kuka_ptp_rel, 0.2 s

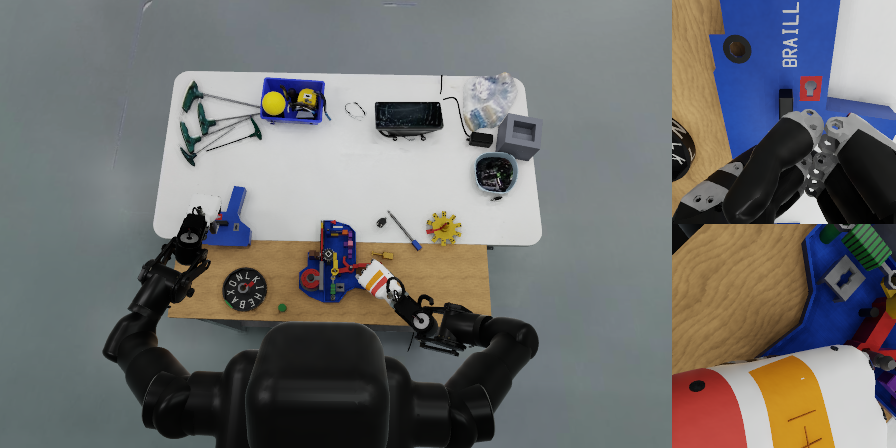R joints 35 -28 -11 83 -135 -23 -26, 297 -110 4, -5 31 -95, 69 70 19, 0, tips -40 137 180, -45 163 201, -46 125 145, -65 132 133, -87 137 128. L joints -24 28 -57 -77 129 -32 21, 453 323 98, 1 -18 -98, 100 1 0, 27, tips 36 106 196, 39 169 208, 41 119 149, 61 124 139, 84 127 136. Camera 79 -25 1306, 29 1 -96, 4 -100 0

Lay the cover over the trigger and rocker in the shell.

R: PTP_REL {A1 0.05, A2 0.03, A3 0.03, A4 -0.09, A5 0.08, A6 -0.01, A7 0.10}
L: PTP_REL {A1 -0.23, A2 -0.10, A3 0.24, A4 1.21, A5 0.35, A6 0.58, A7 -0.18}
L: GRIP(23.3)
L: SET_index({index_x 0.0, index_y -0.9, index_z 0.0})
